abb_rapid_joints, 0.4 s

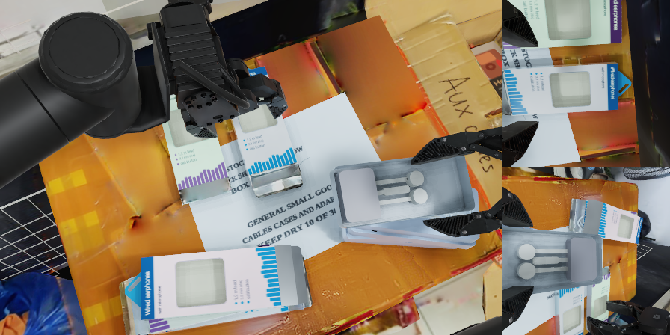R joints 53 -54 -50 -148 -27 22 62, 283 -203 140, 23 71 -66, 97 -13 20, 71. L joints -89 29 -92 -95 164 25 68, 460 -21 87, 14 -25 -96, -6 -97 24, 88. Camera 164 54 698, 34 -10 -94, -28 -96 0
T_ROB_R: MoveAbsJ [53.1,-54.2,-50.3,-148.3,-27.0,22.4,62.1], vmax, fine, tool0;
T_ROB_R: g_MoveTo 71.5;
T_ROB_L: MoveAbsJ [-89.2,28.9,-91.6,-94.8,164.4,25.4,68.4], vmax, fine, tool0;
T_ROB_L: g_MoveTo 87.8;

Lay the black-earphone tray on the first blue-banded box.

T_ROB_R: MoveAbsJ [47.7,-56.1,-39.2,-143.1,-21.6,2.4,54.8], vmax, fine, tool0;
T_ROB_R: g_MoveTo 30.8;
T_ROB_L: MoveAbsJ [-85.1,40.9,-83.3,-103.2,166.1,31.9,63.1], vmax, fine, tool0;
T_ROB_L: g_MoveTo 94.2;
